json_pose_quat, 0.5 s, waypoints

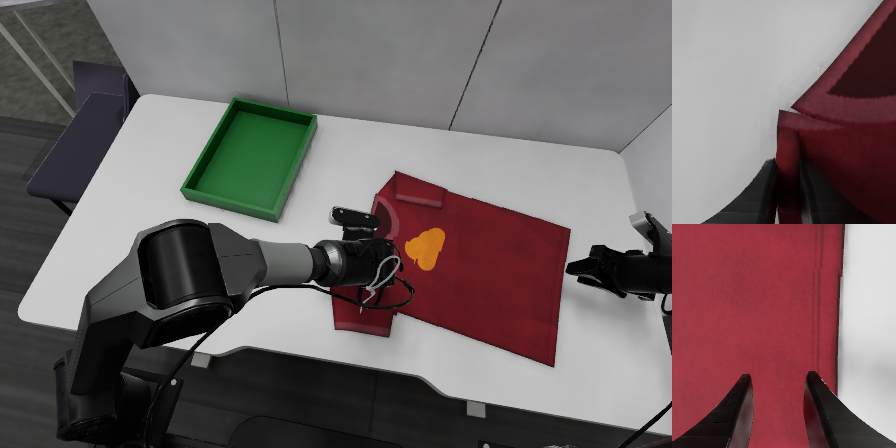R 338 -401 79, 27 45 -85, -20 -84 -51, 26. L 295 29 30, 32 29 -90, 11 -96 -27, 12. Camera 18 -21 708, 47 9 -88, 18 -98 0
{"right": {"position": [0.338, -0.401, 0.079], "rotation": [0.251, -0.953, 0.132, -0.107], "gripper": 0.026}, "left": {"position": [0.295, 0.029, 0.030], "rotation": [0.144, -0.975, -0.029, -0.169], "gripper": 0.012}}

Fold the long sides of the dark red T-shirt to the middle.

{"right": {"position": [0.242, -0.389, 0.055], "rotation": [-0.055, -0.991, 0.106, -0.054]}, "left": {"position": [0.295, 0.030, 0.030], "rotation": [0.144, -0.974, -0.033, -0.170], "gripper": 0.000}}
